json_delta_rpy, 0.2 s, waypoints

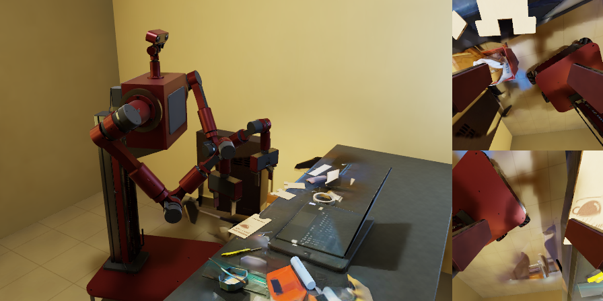R 364 -148 56, 0 0 -100, 84 -54 0, 92. L 499 165 58, 0 1 -100, -57 -82 -1, 92. Base. Camera 660 -1629 867, -18 92 -34, 98 19 0

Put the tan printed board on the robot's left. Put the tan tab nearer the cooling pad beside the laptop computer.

{"right": {"position": {"x": 0.0, "y": 0.0, "z": -0.1}, "rotation": {"roll": 0.2, "pitch": -0.4, "yaw": -0.8}}, "left": {"position": {"x": -0.2, "y": 1.1, "z": -1.1}, "rotation": {"roll": 0.4, "pitch": 0.0, "yaw": 0.2}}, "base": {"forward": 9.7, "left": -4.4, "turn_left": 0.3}}
